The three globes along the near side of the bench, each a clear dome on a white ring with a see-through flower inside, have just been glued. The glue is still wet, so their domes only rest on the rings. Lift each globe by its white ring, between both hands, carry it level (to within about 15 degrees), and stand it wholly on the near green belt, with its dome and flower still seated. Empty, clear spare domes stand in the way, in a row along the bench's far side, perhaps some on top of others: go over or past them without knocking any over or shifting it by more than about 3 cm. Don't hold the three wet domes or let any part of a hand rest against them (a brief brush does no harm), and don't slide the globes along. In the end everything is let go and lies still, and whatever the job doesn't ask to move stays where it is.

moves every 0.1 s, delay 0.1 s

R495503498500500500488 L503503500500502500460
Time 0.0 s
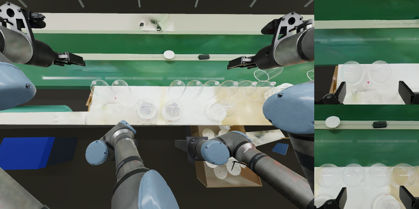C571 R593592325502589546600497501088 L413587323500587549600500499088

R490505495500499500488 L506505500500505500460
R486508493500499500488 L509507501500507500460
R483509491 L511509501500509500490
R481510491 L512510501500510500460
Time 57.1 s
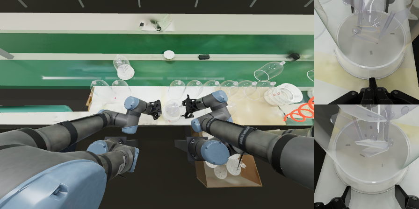C571 R548689297447585495491501600076 L510687294553585504509499400000

R497499499 L504498501
R497498500 L504498501
R497497500 L503497502
R497497500 L502497502
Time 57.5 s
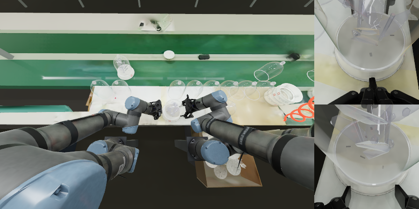C571 R547689297447585495491501600076 L511687294553585504509499400000

R498497500 L502498502
R498498500 L502498502
R498498500 L502498502
R498498500 L501498502
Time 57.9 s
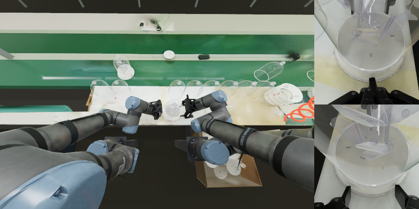C571 R547688297447585495491501600076 L511687294553585504509499400000

R498498500 L501498502
R498498500 L501498502
R498498500 L501498501
R498498500 L502497501
R498498500 L502497501
R498497500 L502497501
R498497500 L502497501
R498497500 L502496502
R498496500 L502496502
R497495500 L502494502
R497494500 L502493502
R497491501 L502490502
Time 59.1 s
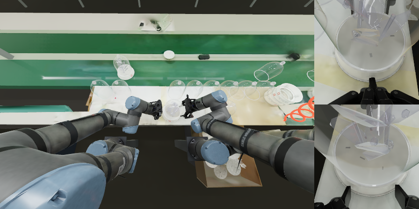C571 R547688297448585495491501600076 L511686293552585504509499400000

R498488501 L502488502
R498485501 L503484502
R498482500 L503481502
R498484500 L502484502
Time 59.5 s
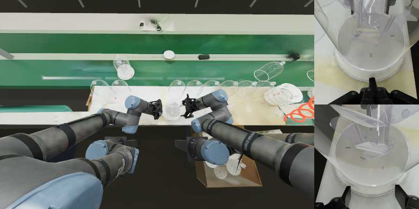C571 R547686297448585495492501600076 L511684294552585504509499400000

R498488500 L502488502
R498492500 L502491502
R498495501 L502494502
R498496501 L502496502
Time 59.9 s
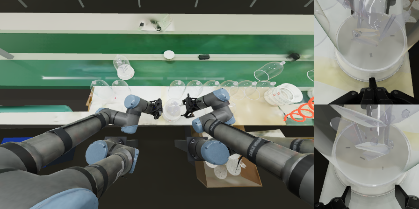C571 R547683297448585495492501600076 L511682294552585504509499400000

R498497501 L502496502
R498497500 L502497502
R497497500 L502497502
R497495500 L502495501
R497493501 L503493501
R497489501 L503489501
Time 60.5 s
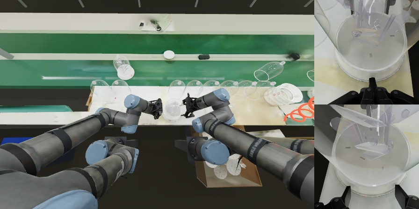C571 R547683297448585495491501600076 L511681293552585504509499400000

R497485501 L503485501
R497479501 L503479501
R497474501 L503474501
R497467501 L503467502
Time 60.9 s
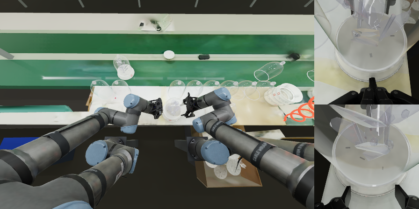C571 R547680297448585495491501600076 L511678294552585504509499400000

R497461501 L502461502
R497456503 L502456503
R496452504 L502452504
R496449506 L501449506
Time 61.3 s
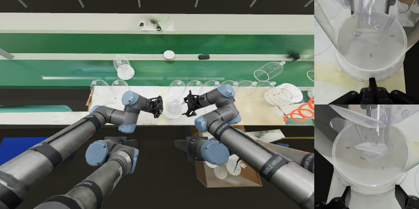C571 R547671298448585495492501600076 L511670294552585504509499400000

R496448507 L501448508
R495448510 L501448510
R495448511 L500448512
R494449514 L500449515
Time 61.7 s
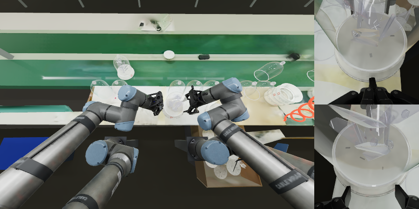C571 R546660300448585495492501600076 L510658296552585504509499400000

R493449517 L499450517
R492451520 L498451521
R492453523 L498453524
R491456526 L497456526
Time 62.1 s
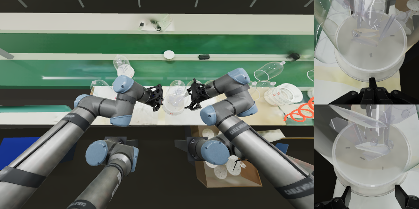C571 R545649304448585495492501600076 L509647300552585504509499400000

R490460528 L497460528
R491467526 L497466527
R491473524 L498472525
R492478523 L498478523
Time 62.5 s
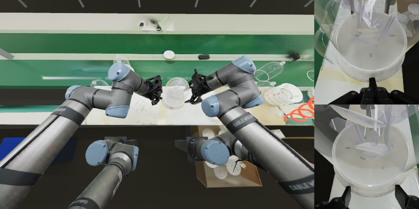C571 R544640311448585495492501600076 L508639307552585504509499400000

R492482522 L498481522
R492484521 L498484522
R492485521 L498485522
R492487522 L498487522
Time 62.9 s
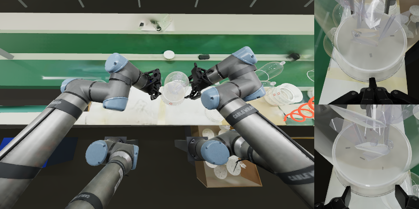C571 R543637316448585495492501600076 L507635312552585504509499400000

R491488522 L498488523
R491489523 L498490523
R491490522 L499491523
R491492523 L499492523
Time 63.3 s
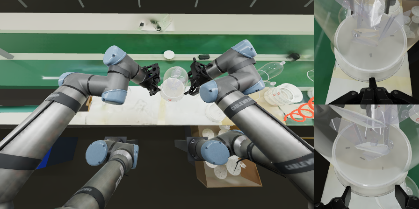C571 R541635321448585495492501600076 L505633318552585504509499400000

R491493523 L499493524
R491494523 L498494524
R491495523 L498494524
R491496524 L498496524
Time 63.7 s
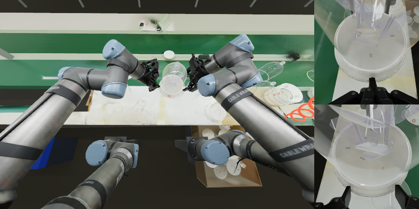C571 R540634327448585495492501600076 L504632323552585504509499400000

R491497524 L498497524
R491498524 L498498524
R491498524 L499498524
R491499523 L499499524
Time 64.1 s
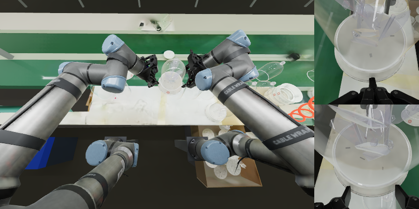C571 R539634333448585495492501600076 L503632329552585504509499400000

R491500523 L499500524
R491501523 L499501524
R491501523 L499502524
R491502523 L499503524
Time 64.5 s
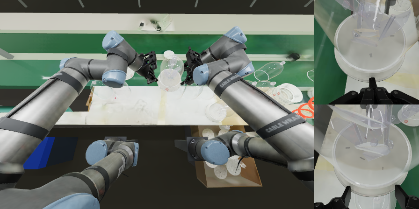C571 R537635338448585495492501600076 L501633335552585504509499400000

R491503523 L499503524
R491504523 L498504524
R490504523 L498504523
R490505522 L498505523
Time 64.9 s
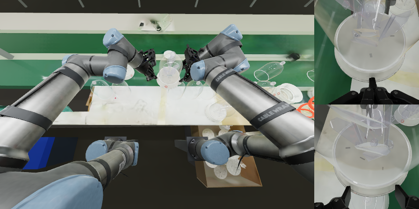C571 R536637344448585495492501600076 L500635340552585504509499400000

R491505522 L499506523
R491506522 L499506523
R491506522 L499506522
R491507522 L499507522
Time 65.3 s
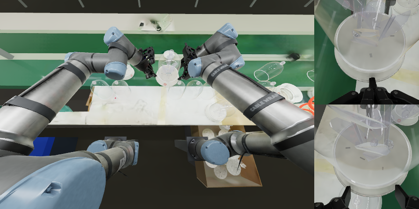C571 R535639349448585495492501600076 L499637346552585504509499400000

R491507521 L499508522
R491508521 L499508522
R491508521 L499509522
R491509521 L499509521
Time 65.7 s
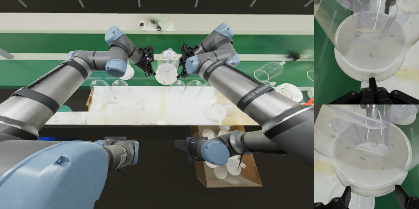C571 R534641354448585495492501600076 L498640351552585504509499400000

R491509520 L500510521
R491510520 L500510521
R491510520 L500510521
R491510520 L500511520
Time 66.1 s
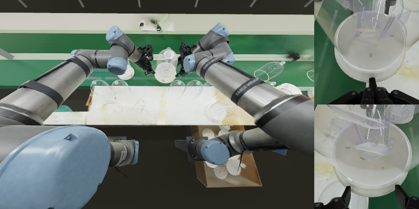C571 R532644359448585495492501600076 L496643356552585504509499400000

R491511519 L500511520
R491511519 L500512520
R491511519 L500512519
R491512519 L500512519
